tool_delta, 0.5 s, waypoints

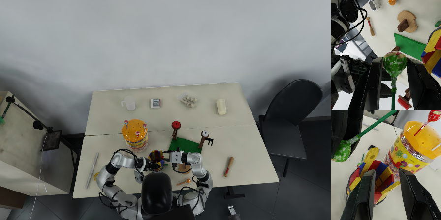R -5 937 353, -91 34 23, 8 -40 91, 24. L -42 950 302, 76 65 8, -60 64 49, 25. Camera 1159, 0 82 57, 100 0 0

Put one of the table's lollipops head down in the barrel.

R516510495532513564499 L499499502501501500475
